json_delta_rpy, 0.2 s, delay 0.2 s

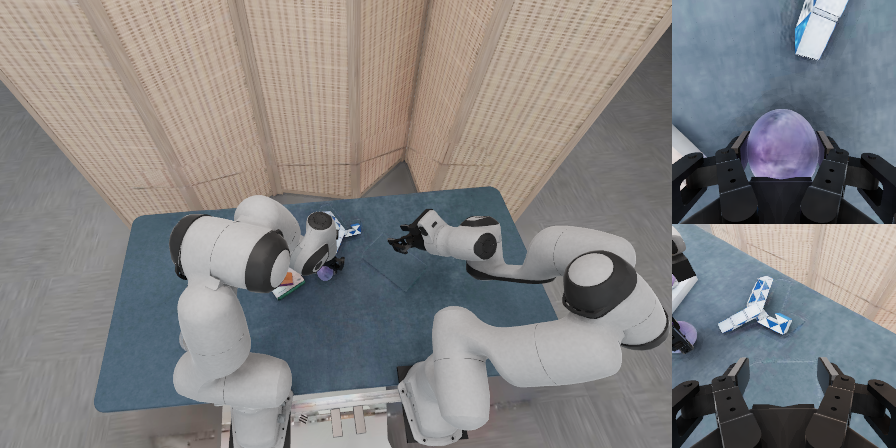R 439 -201 174, 53 52 -67, 69 -72 0, 60. L 392 45 30, 0 0 -100, -12 -99 0, 55. Camera -147 21 1190, 53 -2 -85, -6 -100 -1

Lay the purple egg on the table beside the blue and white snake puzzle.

{"right": {"grip": 0.70}, "left": {"grip": 0.26}}
